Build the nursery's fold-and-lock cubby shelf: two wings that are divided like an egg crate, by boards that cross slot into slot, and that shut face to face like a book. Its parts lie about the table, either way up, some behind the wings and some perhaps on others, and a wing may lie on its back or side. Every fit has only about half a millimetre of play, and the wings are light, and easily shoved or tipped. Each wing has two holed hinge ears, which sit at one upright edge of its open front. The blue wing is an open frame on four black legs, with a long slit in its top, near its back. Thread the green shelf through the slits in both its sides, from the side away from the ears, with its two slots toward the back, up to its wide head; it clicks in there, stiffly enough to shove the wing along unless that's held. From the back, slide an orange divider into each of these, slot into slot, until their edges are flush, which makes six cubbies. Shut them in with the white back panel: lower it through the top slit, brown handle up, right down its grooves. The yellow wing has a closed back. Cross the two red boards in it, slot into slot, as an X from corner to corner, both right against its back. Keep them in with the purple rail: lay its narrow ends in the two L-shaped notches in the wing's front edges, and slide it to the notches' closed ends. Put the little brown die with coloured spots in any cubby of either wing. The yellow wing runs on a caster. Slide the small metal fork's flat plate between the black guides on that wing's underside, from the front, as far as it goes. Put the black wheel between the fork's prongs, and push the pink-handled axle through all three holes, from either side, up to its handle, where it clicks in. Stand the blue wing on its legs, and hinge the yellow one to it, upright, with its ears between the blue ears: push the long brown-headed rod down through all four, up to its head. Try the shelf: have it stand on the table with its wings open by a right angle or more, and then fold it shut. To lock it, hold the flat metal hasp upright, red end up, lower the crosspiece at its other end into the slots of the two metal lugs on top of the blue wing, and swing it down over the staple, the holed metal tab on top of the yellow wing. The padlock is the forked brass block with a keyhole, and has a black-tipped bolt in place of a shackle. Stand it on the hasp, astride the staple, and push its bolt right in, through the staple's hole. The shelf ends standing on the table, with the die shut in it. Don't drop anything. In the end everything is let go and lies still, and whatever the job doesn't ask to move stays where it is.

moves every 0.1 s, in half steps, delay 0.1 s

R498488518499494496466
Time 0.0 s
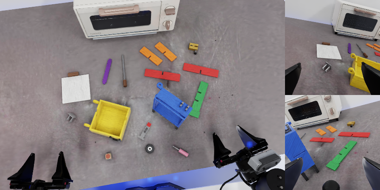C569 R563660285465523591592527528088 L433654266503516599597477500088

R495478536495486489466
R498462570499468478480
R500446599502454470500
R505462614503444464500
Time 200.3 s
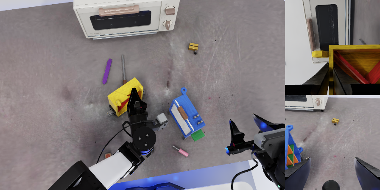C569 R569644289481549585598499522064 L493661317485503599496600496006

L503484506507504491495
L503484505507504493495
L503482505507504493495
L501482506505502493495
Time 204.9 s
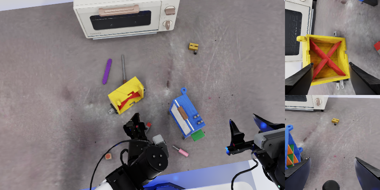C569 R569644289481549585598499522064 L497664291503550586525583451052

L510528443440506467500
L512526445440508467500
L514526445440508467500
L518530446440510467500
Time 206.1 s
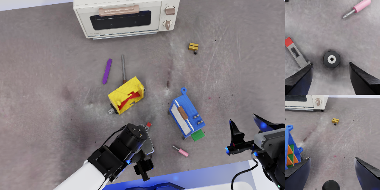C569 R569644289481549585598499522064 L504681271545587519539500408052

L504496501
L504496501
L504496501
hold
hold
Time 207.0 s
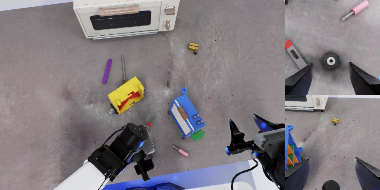C569 R569644289481549585598499522064 L504681271546587519538500408052

L508524503500480500500
L507520507502484500500
L505518507502488500500
L501510504502492500500
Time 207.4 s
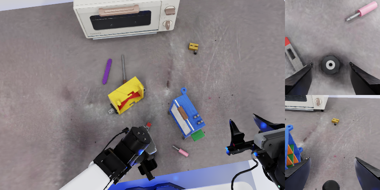C569 R569644289481549585598499522064 L506684272544587523547500411052

L502510502
L504512503
L504518503
L502516502
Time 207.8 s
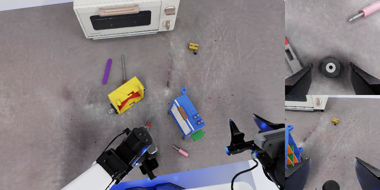C569 R569644289481549585598499522064 L507686272544587524548500412052

L500508502
hold
L498504500500498502465
L498504500500498502465
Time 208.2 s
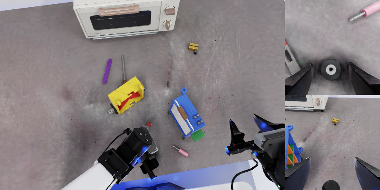C569 R569644289481549585598499522064 L507687272544586524548500412045

L498504500500498502479
L498504500500498502489
L498504500500500502489
L496502499500500502489
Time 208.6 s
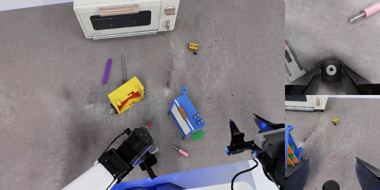C569 R569644289481549585598499522064 L507688272544586524549500413029

L496502499
L496502497
L496502499
L496502499
L496502497
L496502499
hold
L498486500
L498470500
L480450511500494498490
L464436523503488494490
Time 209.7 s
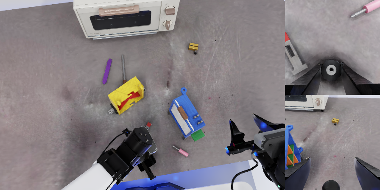C569 R569644289481549585598499522064 L505685272541588524550501413029

L447454531501486494490
L441478532501486496490
L439490530501488496490
L467488520501494494490
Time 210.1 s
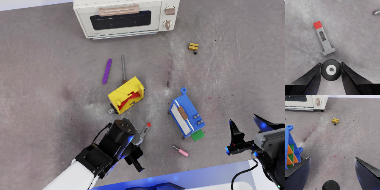C569 R569644289481549585598499522064 L493680278537588529560501420029

L469492522503496492490
L458498527501494492490
L444498537503490492490
L468492526505494491490
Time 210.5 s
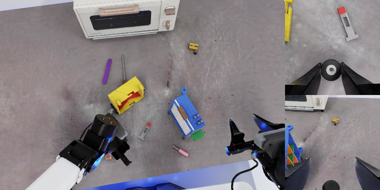C569 R569644289481549585598499522064 L482681282534589531565501424029

L470494528505494491490
L463496537505492491490
L448500543505488493490
L470496530505494495490
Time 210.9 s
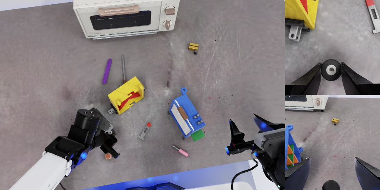C569 R569644289481549585598499522064 L471683287532588534571501430029

L481496534505496493490
L484496540505494493490
L482494544505492493490
L489492539507494493490
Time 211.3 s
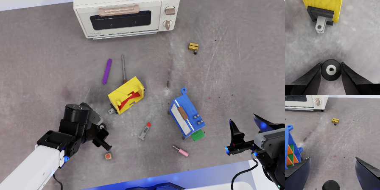C569 R569644289481549585598499522064 L464685292530589535576500435029

L498490528507498493490
L511488526507500493490
L518486529505500493490
L518488529505500495490
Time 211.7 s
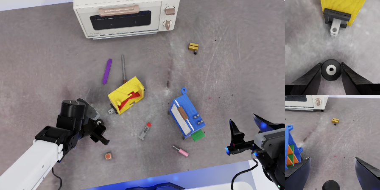C569 R569644289481549585598499522064 L462685296529588537578501437029

L519490523505498495490
L516490518505498495490
L517488521505500495490
L521488523505500495490
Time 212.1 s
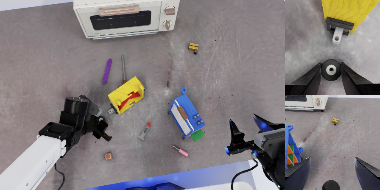C569 R569644289481549585598499522064 L464686298529588537579501438029

L520488517505500495490
L513488510505500495490
L511488510505502495490
L511488510505502495490
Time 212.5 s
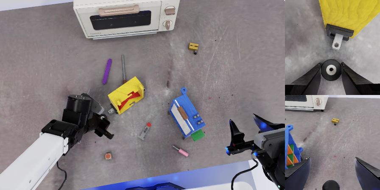C569 R569644289481549585598499522064 L465685299528588537579501439029

L511488510505502495490
L511488510505502495490
L509490509505502495490
L507492505
L504496503
hold
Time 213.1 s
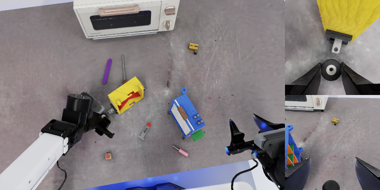C569 R569644289481549585598499522064 L466684300530587539578500438029

hold
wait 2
L503502505
L507502507
L509502507
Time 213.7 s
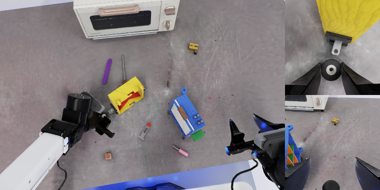C569 R569644289481549585598499522064 L467684301531587539578500438029

L507502505
L505502505
L505500505
L507500507
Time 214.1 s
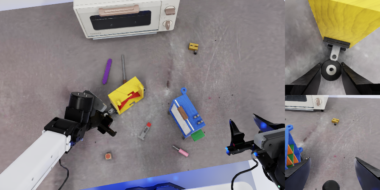C569 R569644289481549585598499522064 L468684302532586539578500437029

L509502507
L507504507
L507504509
L505504507
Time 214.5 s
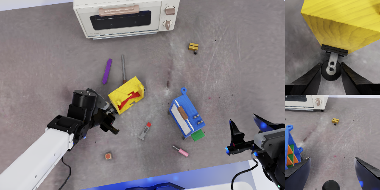C569 R569644289481549585598499522064 L470684304532586539578500437029

L505504505
L505504505
L502504502
hold
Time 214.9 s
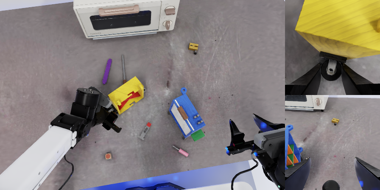C569 R569644289481549585598499522064 L472684305532586539578500437029

L496504499
L496502499
L496504499
L498502500
hold
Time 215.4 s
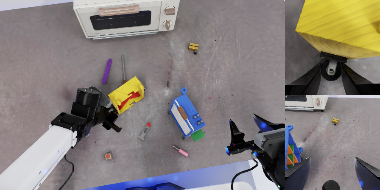C569 R569644289481549585598499522064 L472684305531586539578500438029

hold
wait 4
L500500498498500500490
hold
hold
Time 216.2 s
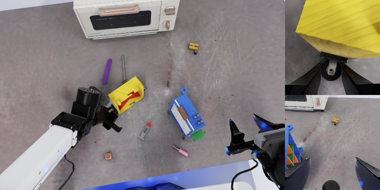C569 R569644289481549585598499522064 L472684305531587539578500438029

hold
hold
hold
R496488485498494498470 L500500500498498500514
R494478473496488497470 L500500500498498500512
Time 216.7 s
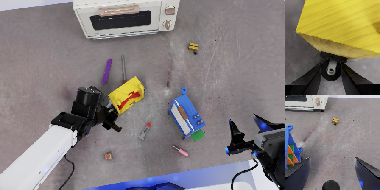C569 R569643289481549585598499522057 L472684305531587539578500438031

R472502456491470493484 L495484493500500500508
R449534443485456490500 L489468488
R434568438484448488500 L483450479504500499500
R429586442484446488500 L478442471506500499500
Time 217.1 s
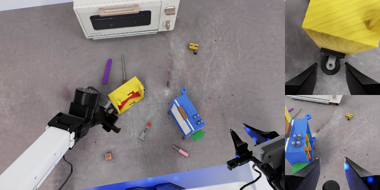C569 R563645281467554577591497541035 L471680303531587539579500439040

R430594450484448488500 L474428452513494494500
R431590456487452488500 L470418437517490490500
R434588465489456490500 L467414429522484487500
R437586473491458493500 L466416427524482485500
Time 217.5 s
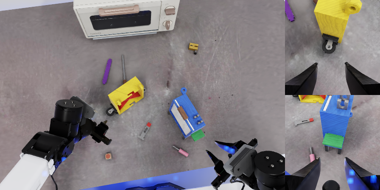C569 R549664271450566556573497569035 L465666293532582548582502442040

R443574486495466495500 L464420424524480485500
R450562493498472498500 L464420422524480485500
R463540503502482500500 L465422420527478483500
R473526506502488502500 L465426420527478483500
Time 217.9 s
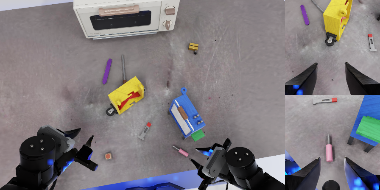C569 R540680267443572540557499582035 L459650277533568565588503452040

R483510506502494502500 L467444431527478483500
R492502501 L474462442527478483500
L486492472518482488500
L494510499513488492500
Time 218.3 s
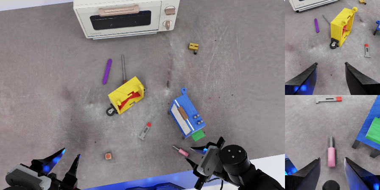C569 R538682268442571539555499584035 L454641264530553580593501464040

L497506508509494495500
L499490506508496497500
L499486504506498497500
L497488504
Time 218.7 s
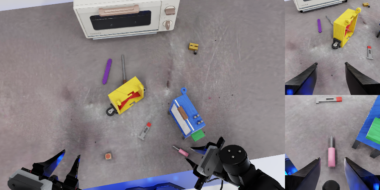C569 R538682268442571539555499584035 L453643264528550582595500468040

L500488502
L502488502
L502492502
L500494502
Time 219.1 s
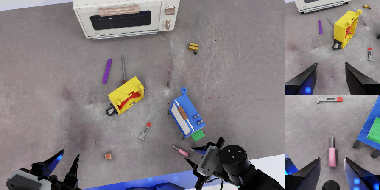C569 R537682268441571539554499584035 L453643265528549583595500468040

hold
hold
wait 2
R495512503
R491522507
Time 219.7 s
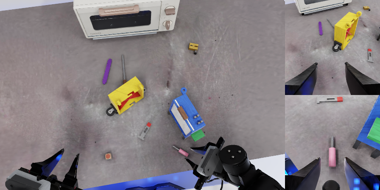C569 R537683268441571538554499584035 L453642265528548583595500468040

R491516507
R491508509
R493510509
R495514509
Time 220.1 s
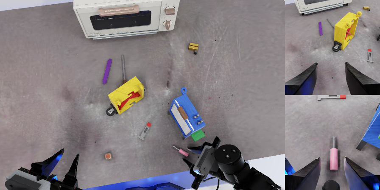C569 R535686268441572537553499585035 L453642265528548583595500468040

R497508508
R497508508
R497510508
R497512508
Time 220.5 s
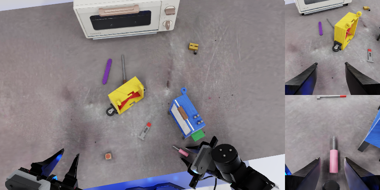C569 R534688269441571537553499585035 L453642265528548583595500468040

R499506508
R501502506
R504502503500502500466
R504502503500502500466
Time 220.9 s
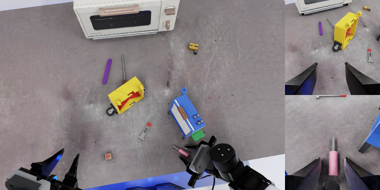C569 R534689269441571538553499585027 L453642265528548583595500468040

R502502502500502500481
R502502500500502498490
R504502501500502498490
R504502501500502498490
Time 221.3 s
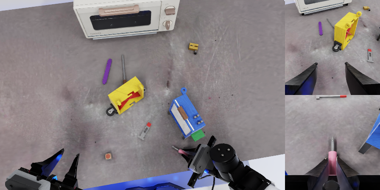C569 R534689270440571538553499585011 L453642265528548583595500468040

hold
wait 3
R500484500 L491484491500496500500
R500464500 L484470482500492500500
R501452478504486488490 L447464476498474502500
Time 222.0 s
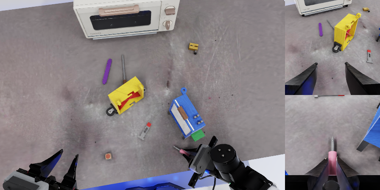C569 R535688270442572539554498584011 L453639264528547584595499469040

R507450452508472475490 L411468474496458501500
R512472441513460461490 L384484478496448501500
R513488447518454456490 L377500483496446501500
R495474477524452457490 L382516492494448501500
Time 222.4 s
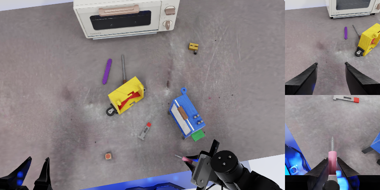C569 R535681262448579533536485592011 L435633260502546589600499498040

R473448504530450462490 L385520500496450501500
R444432527535448466490 L406534511498460502500
R428430537537448467490 L427540520500470502500
R412436540537448467490 L455536520500482502500
